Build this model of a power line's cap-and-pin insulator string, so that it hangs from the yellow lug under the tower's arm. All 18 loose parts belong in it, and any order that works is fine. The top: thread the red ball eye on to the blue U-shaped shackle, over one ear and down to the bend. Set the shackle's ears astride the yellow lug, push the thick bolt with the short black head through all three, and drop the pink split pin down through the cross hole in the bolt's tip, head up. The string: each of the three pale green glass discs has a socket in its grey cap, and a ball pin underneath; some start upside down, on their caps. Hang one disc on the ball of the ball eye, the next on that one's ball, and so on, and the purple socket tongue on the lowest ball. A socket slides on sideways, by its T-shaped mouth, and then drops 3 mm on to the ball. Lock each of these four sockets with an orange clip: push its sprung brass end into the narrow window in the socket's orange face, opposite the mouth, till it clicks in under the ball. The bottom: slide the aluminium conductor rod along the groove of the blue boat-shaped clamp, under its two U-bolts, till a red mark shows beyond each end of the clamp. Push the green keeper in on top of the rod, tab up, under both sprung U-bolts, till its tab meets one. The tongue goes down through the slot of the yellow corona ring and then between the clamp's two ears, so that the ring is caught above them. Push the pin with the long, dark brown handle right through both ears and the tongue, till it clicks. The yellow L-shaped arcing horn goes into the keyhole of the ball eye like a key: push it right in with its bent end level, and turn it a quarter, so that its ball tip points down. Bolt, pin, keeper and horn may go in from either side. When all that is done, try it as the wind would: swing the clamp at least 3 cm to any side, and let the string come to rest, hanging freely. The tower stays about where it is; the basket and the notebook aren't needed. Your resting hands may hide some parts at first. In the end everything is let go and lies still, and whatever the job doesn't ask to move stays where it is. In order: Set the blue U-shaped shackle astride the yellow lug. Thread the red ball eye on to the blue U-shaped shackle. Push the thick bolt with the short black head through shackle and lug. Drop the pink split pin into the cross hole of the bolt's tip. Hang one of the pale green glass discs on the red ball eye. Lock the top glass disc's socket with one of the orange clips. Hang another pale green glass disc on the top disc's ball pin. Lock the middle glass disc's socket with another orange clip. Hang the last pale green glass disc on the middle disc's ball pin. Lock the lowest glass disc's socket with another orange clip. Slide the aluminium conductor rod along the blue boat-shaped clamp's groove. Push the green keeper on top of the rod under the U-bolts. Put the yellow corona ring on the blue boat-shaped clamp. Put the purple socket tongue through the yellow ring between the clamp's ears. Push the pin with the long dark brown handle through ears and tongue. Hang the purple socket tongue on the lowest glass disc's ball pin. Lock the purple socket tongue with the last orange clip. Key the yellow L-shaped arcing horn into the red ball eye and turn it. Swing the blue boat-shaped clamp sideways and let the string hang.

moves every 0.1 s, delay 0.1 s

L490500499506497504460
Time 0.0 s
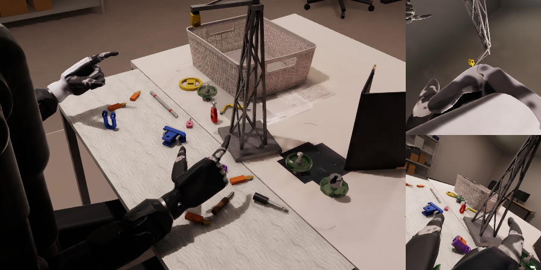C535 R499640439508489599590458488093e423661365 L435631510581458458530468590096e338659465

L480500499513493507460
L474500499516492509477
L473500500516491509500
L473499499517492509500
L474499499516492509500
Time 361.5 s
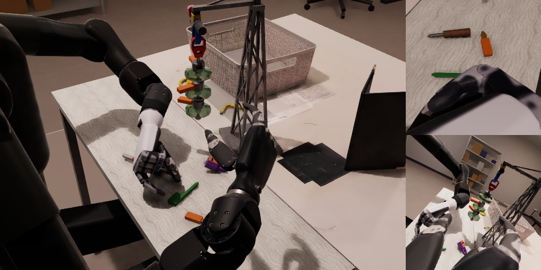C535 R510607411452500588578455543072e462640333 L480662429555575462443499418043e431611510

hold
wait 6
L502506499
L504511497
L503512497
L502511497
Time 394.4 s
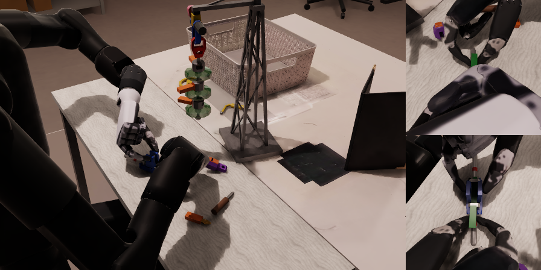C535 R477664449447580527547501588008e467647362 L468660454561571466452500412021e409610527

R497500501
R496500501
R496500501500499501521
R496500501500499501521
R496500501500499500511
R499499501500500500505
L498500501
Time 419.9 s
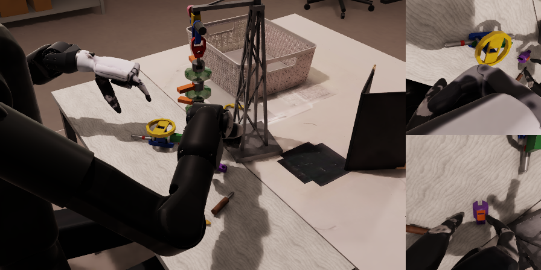C535 R503660452491600502524500597036e488627368 L453643484532580449591459491077e358646511

R501497507 L488496505495498497500
R501498503 L491496505497498497500
R501499502 L492496504498498497500e488503492
R501499502 L493496503497498497500e490503492
R501499502 L494495503497498497500
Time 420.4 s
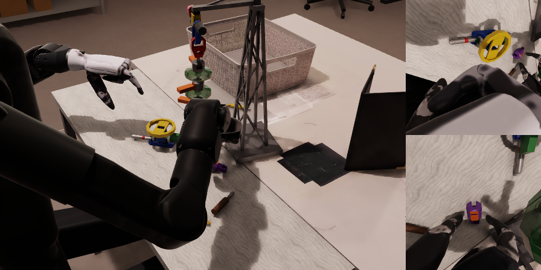C535 R503660454494600501523500597036e488627371 L449640487539574445588453498077e350646508

L494496502497499498500
L494496502498499498500
L496498501
Re503496498 L498499500
Re503496498
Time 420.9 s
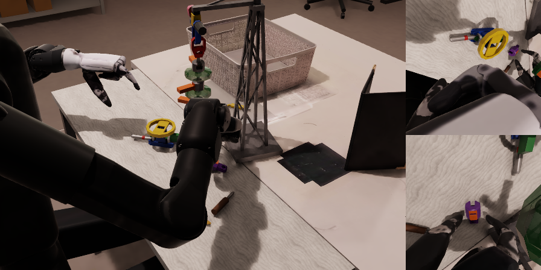C535 R503659455494600502523500597036e488626371 L447639487542571444587451502077e347646507

hold
R501499499
hold
hold
hold
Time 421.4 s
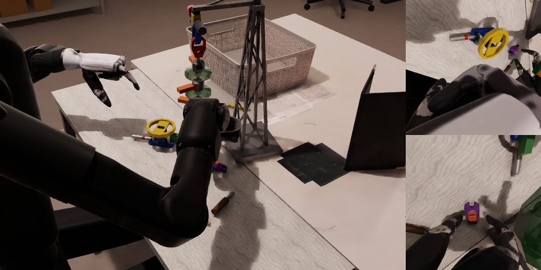C535 R503659455494600502523500597036e489626371 L447639487542571443587450501077e347646507

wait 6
R500507499
R499512499
R499514498
R498512497
R499510498
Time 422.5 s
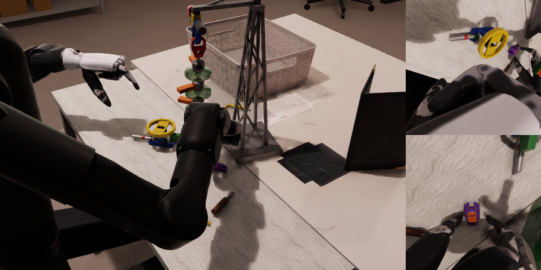C535 R504662455494600502524499597036e488626370 L447639487542571443587450501078e347646507

R499510499
R499511499
R498508499
R498508500
R498509500
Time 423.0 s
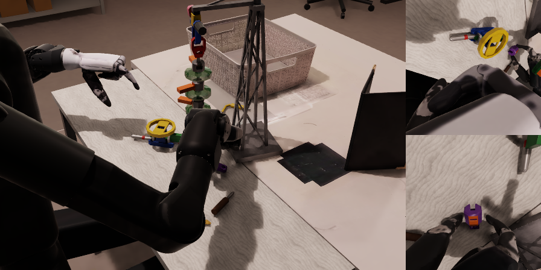C535 R504665454494600502524499597036e487628370 L447639487542571443587450501078e347646507

R498508500
R497506499499499501472
R498503500500499500472
R498502500500500500486
R498502500500500500491
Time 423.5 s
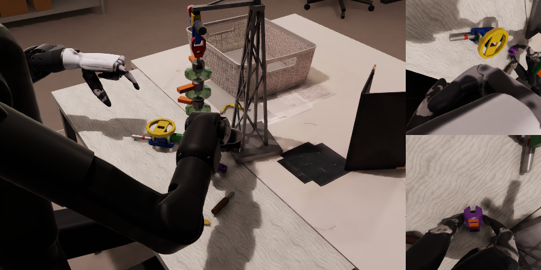C535 R504667454494600502524499597027e487628370 L447639487542571443587450501078e347646507

R499502499499500500491
R499502499499500500491
R498502500
hold
hold
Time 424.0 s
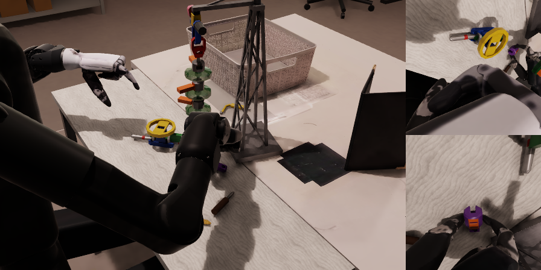C535 R503667455495600502523499597027e487629370 L447639487542571443587450501078e346646507

hold
hold
R500492499 L499504514500498499500
R500482499501500500490 L499508529501496497500
R502482501 L498511530501495499500
R497486496502494498490 L495512530501495499500
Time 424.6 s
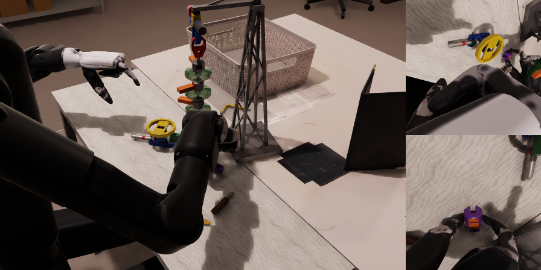C535 R502666454493600501523501597027e487628370 L447639493545570445585447503078e344645506

R490492489501488498490 L494511533501495498500
R494495490501490498490 L495510527501495499500
R493497491501490499490 L497507514500497501500
R487497492501486499490 L498502502e495492506
R480494493501483499490 Le495490508
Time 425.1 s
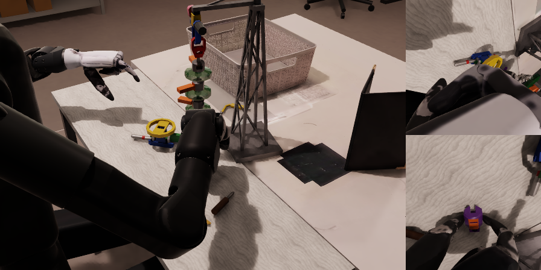C535 R496663451494600501505500600027e488626366 L445642503550569448583444507078e340643506

R477491495501482499490e511481493 L499502501
R477490496501485499490e512480494 L500502500
R484488496501490498490
R488488499502493498490
R491491500501495499490 Le498493506
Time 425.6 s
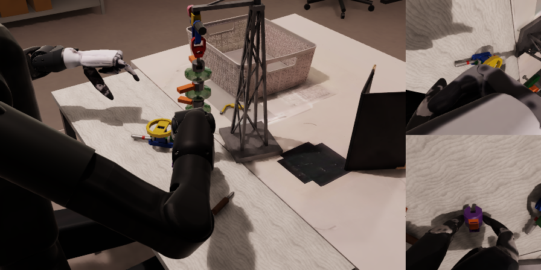C535 R484662448494600499481500598027e491622363 L445642503550570449583445506078e339641508

R494498500501497500490e507487498 Le497492507
R497502501e508486498
R501502500501499499490
R503500501
R503501502
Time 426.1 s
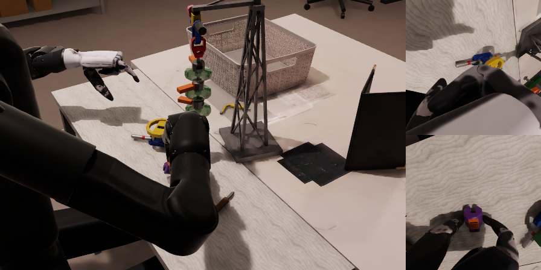C535 R479664447493600498475500597027e493619363 L445643503550570448584446507078e338639509

R503503502e505491500
R502505502e505489500
R505501501 Le498494505
R507496503 Le498494505
R505495503
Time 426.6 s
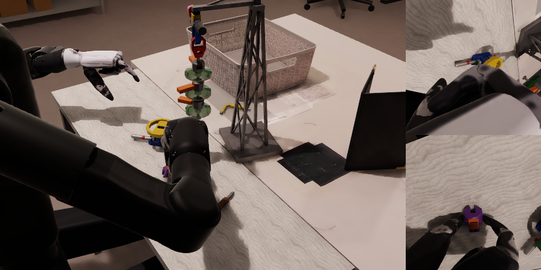C535 R479667446493600498475500597026e493617363 L445643503550570448583445507078e338639510

R504495503
R504495502
R504495502
R503496502
R501498501
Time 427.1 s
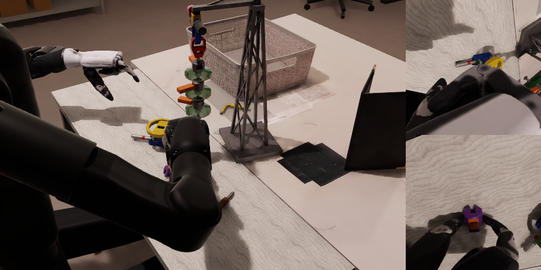C535 R480666447494600499475500597026e494617363 L445643503550570448583445507078e338638511

hold
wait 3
R500502501
R500504500
R500505500
R499505500e503494502
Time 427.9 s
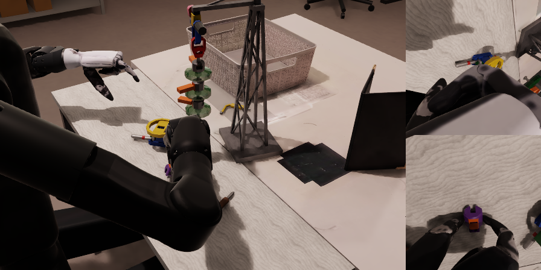C535 R480666447494600500476499597026e494616363 L445643503550570448583445507078e338638511

R500506500e504492502
R501504499499499499490
R500500500500500500490
hold
hold
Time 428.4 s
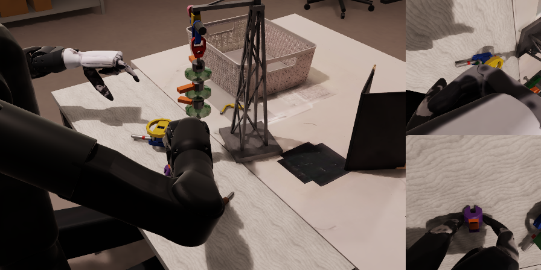C535 R480667448494600500475498597026e495615363 L445643503550570448583445507078e338638511

hold
hold
R500501500500500500521
R500501500500500500521
R500501500500500500510
hold
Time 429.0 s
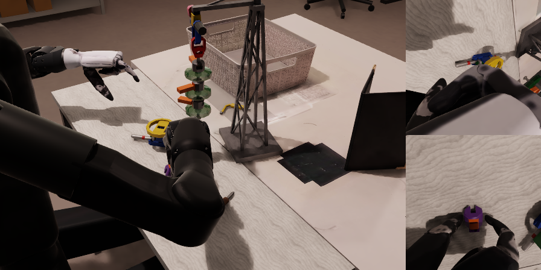C535 R480667448493600501475498597034e495615363 L445643503550570448583445507078e338638511

hold
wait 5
R500492500 L506501487503505499463
R500484500 L512502473505511499463
R501484500 L513500471504512499483
R510484503503501497493 L512501469505513498500
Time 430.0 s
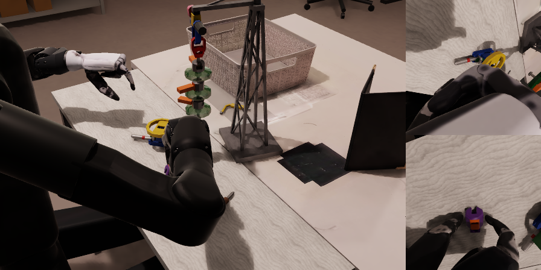C535 R479665447492600500475498597034e495614363 L447643498546571447583445499044e341639512

R516485504506503495493e505487494 L512503466507514498500
R516488504506503495500e504488494 L509503471505512499500e518497511
R524493503508505493500 L510502471506513498500e521494514
R532496506511507491500 L511504469509515498500
R523500502507506494500 L509503477506511499500
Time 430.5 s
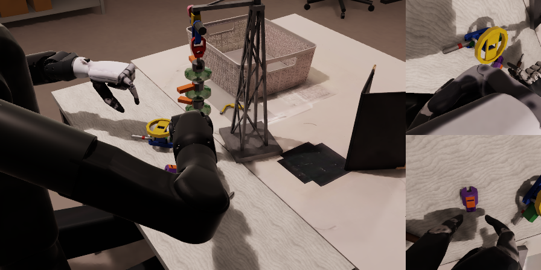C535 R488659451503599515480486597034e496611360 L452645482535576446578444472044e352639516

R523501499507505493500 L513502477506511499500
R529498500511505490500 L517504473510514499500e537492516
R534496497512506489500 L521503468512517498500e545488519
R535498493512506488500 L521501471513517498500
R532496490511505487500 L521501475514515497500
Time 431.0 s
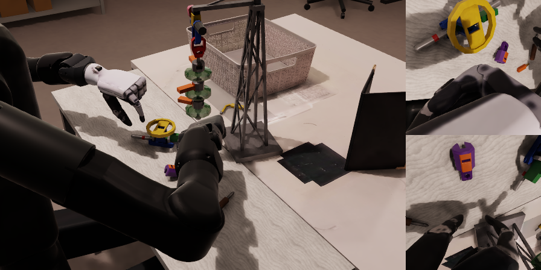C535 R502657452522592533484470594034e494613353 L459647469524584451569449448044e367636521

R530497487510504486500 L520502474514515497500
R527495485510502485500 L519504474514515498500e549481510
R525495483509502485500 L520505474515514498500e551476510
R522495481508500485500 L521507476516514497500
R518495481507499485500 L522507475516514497500
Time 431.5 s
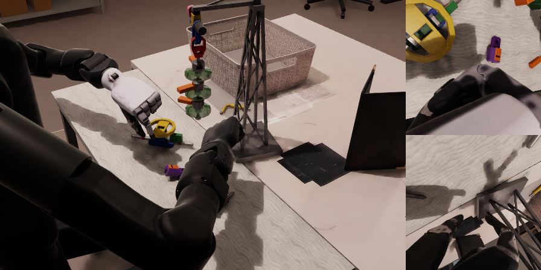C535 R514653447545575548475458587034e491615345 L467650458518593467552463423044e388630524

R515497479505498484500 L519510476516513498500e549480496
R511497478504496483500 L518510477516513497500e548475496
R507499477503495484500 L518509483517512496500
R504501477502494484500 L518508486517512496500
R499503476501493484500e488505482 L516509488518511497500e540473491
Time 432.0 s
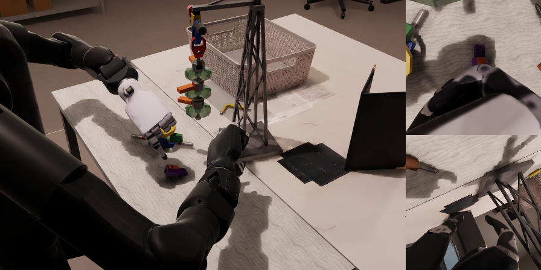C535 R518650439558556559457460581034e488615338 L475656450516598487536482408044e407623522

R496504476500492485500e487506482 L515510490518510497500e540469491
R492509474499491487500 L511504495512507497500
R490512474497490486500 L507499498505503498500
R488513473496490486500 L503499499
R486513473496489487500e487502483 Le507482503
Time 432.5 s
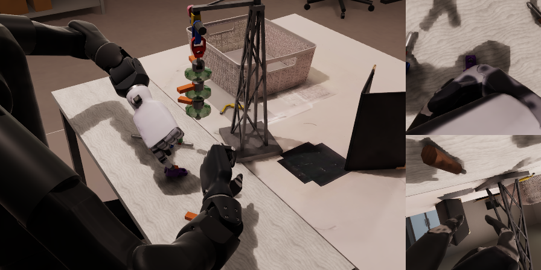C535 R514653429560540570434474571034e483616331 L479658446519598503525498403044e419614520

R485514474495489490500e486505484 Le508478504
R487515476495492493500 L501500503
R488515480495493494500 L502499502
R494508488497496496500 Le507482502
R496505491498497497500 Le508478502
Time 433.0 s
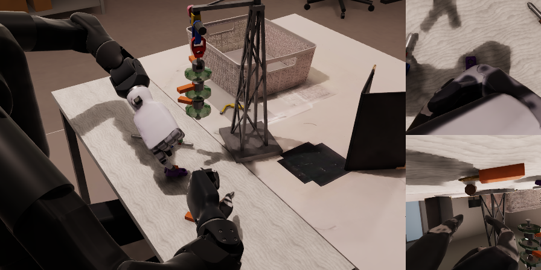C535 R507659418553536577420491559034e479616325 L479659446519598503525498403044e421609520

R495505492498496497500e492506495 L500500502
R495506491497496497500e491507495
R496506492
R494506494499498499500 Le506484500
R495505495499497498500 Le507482500
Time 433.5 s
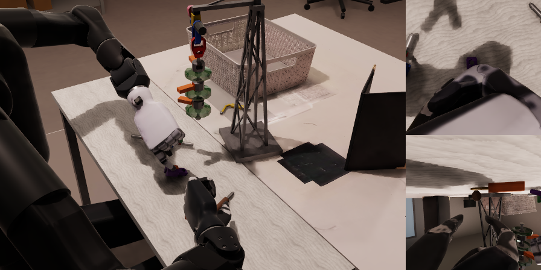C535 R505661414550536579417497555034e477617323 L479659446519598503525498403044e423605520

R496504495498497498500
R496504494498497498500
R497502496e495504498
R500500498e496504498
Le503493499
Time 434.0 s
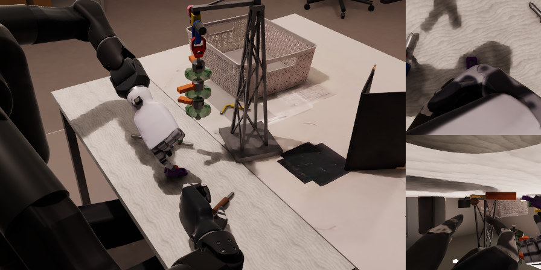C535 R504662412549535580415500552034e476617322 L479659447519598504525499403044e424601520

Le503494500
hold
hold
hold
hold
hold
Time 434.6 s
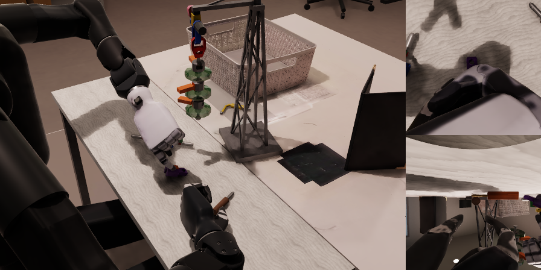C535 R504662412548536580415500552034e476618322 L479659447519598504525499403044e424600520

hold
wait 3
L500506500
L500512500
L499514500
L499511500
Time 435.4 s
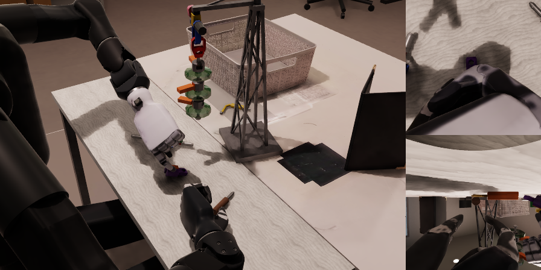C535 R504662412548536580415500552034e476618322 L479661447519598504525499403044e424601520

L500509499
L501508500
L500510500
L500508500
L501508500e503500498
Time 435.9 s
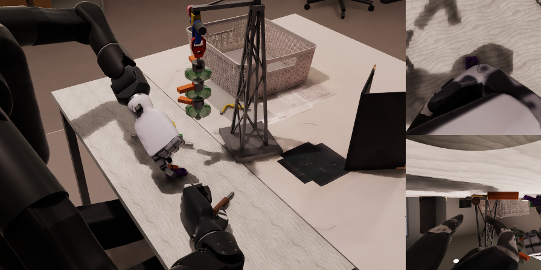C535 R504662412548536580415500552034e476618322 L479664447519598504525499403044e424603520

L501508500e503500497
L500507501
L501503500500500500469
L502501500500500500469
L501501500500500500488
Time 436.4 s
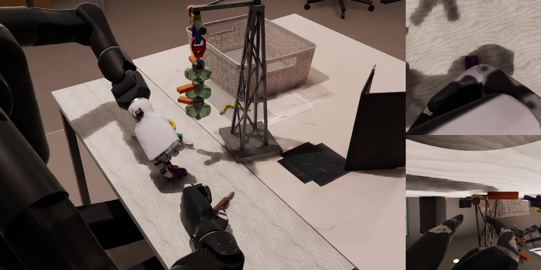C535 R504662412548536580415500552034e476618322 L479667447519598503525498403026e425604519

L501501500500500500493
L500501500500500500493
L500501500500500500493
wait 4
L500490501
L500480501
L503470493497495500490
L508463486494489499490
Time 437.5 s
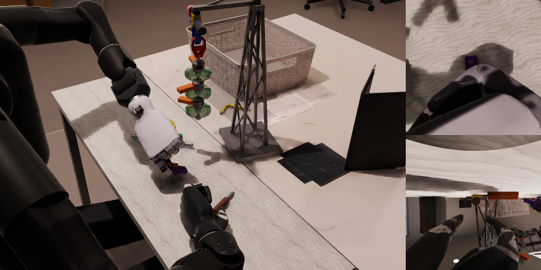C535 R504662412548536580415500552034e476618322 L479662446517598503528498404025e425602519

L507461481491485500490
L503462481490485502490
L497465482490486504490
L493467485490487506490e500513496
L487470490490488508490e497518497
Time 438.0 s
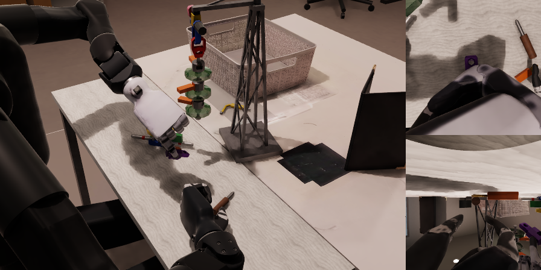C535 R504662412548536580415500552034e476618322 L481645440513599494553488416025e427602518

L483473492489487510490
L480479497489488511490
L479481500489490511490e491519501
L480485509489491511490e482526505
L482489514486490511490
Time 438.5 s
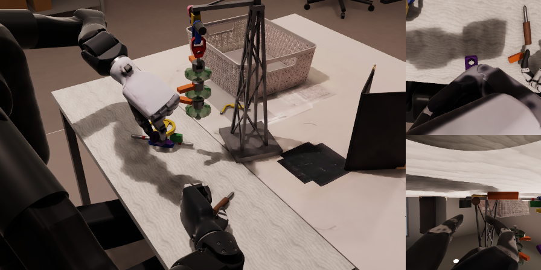C535 R504662412548536580415500552034e476618322 L472635439497597478570486430025e423609518

L483493521486488511490
L484494527488488511490e468531508
L481496529487488511490
L479498530486488511490
L480504534487489512490
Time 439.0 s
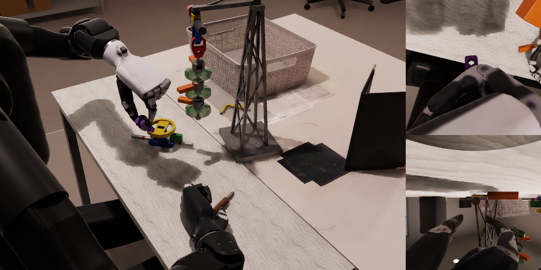C535 R504662412548536580415500552034e476618322 L464632449486588455584487447025e410620522

L484507535488489513490
L496513535488491514490
L507515534488493514490e476513502
L515517534486493513490e483513498
L518516533485493512490
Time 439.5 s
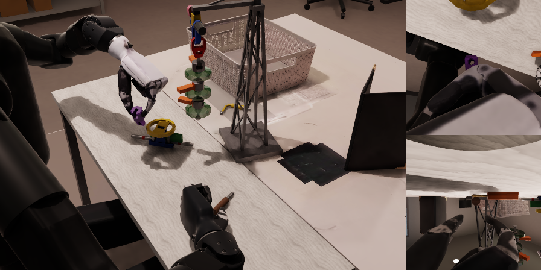C535 R504662412548536580415500552034e476618322 L462636462475574437591496458025e397626525

L518514533485491509490
L516510531487491506490
L511508524490493505490
L509507519492494503490
L507504515493495502490
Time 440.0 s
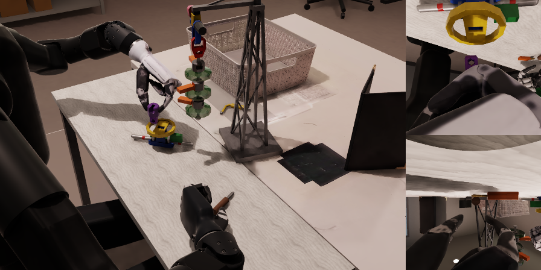C535 R504662412548536580415500552034e476618322 L469641476476555420596500471025e393630524

L505504513494496502490
L504503510495497501490
L502502506497498500490
L501503502
L500505500
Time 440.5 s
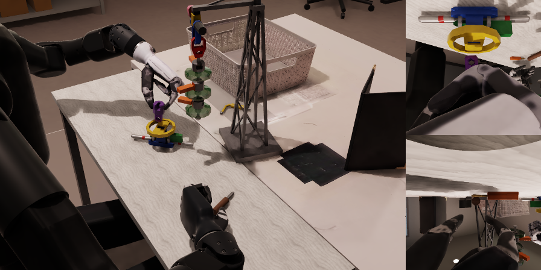C535 R504662412548536580415500552034e476618322 L471643480479549415597500476025e392631524

L500507500
L499508500
L500506500
L500503500
hold
